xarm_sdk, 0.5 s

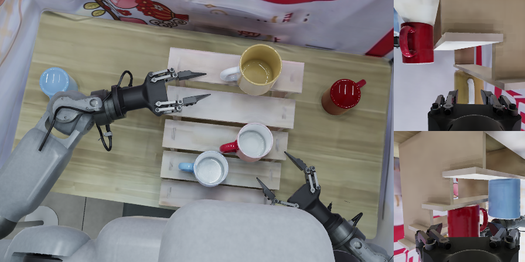R 221 -155 196, 67 74 0, -74 67 1, 89. L 369 19 314, 27 -96 1, 96 27 0, 46. Camera 108 10 1320, 16 1 -99, 8 -100 0
right.set_servo_cartesian([220.8, -155.0, 195.7, 97.2, 89.7, 144.8])
right.set_gripper_position(846)
left.set_servo_cartesian([368.8, 19.0, 313.7, -11.0, 89.7, -85.2])
left.set_gripper_position(436)

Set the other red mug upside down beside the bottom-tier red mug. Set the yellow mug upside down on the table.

right.set_servo_cartesian([244.5, -130.4, 195.7, 104.6, 89.8, 152.2])
right.set_gripper_position(850)
left.set_servo_cartesian([377.0, -5.7, 315.3, -13.1, 89.7, -87.3])
left.set_gripper_position(438)
